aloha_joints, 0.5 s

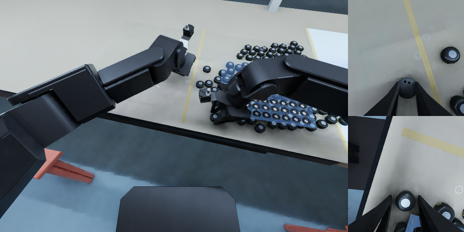R joints -53 42 73 -104 -59 37 67, 450 -106 11, -3 34 -94, 99 10 1, 40. L joints 51 -15 -68 85 48 32 -61, 647 -10 23, 51 -28 -82, -48 -88 0, 24. Torso joints 120. Base. Camera 217 24 422, 50 0 -87, 0 -100 0
[0.896, -0.253, -1.183, 1.486, 0.841, 0.565, -1.072, 0.24, -0.921, 0.733, 1.279, -1.823, -1.032, 0.644, 1.168, 0.40, 0.120, 0.000, 0.000, 0.000]

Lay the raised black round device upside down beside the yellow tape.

[0.890, -0.253, -1.183, 1.485, 0.841, 0.565, -1.071, 0.15, -0.921, 0.733, 1.279, -1.823, -1.032, 0.644, 1.168, 0.39, 0.120, 0.000, 0.000, 0.000]
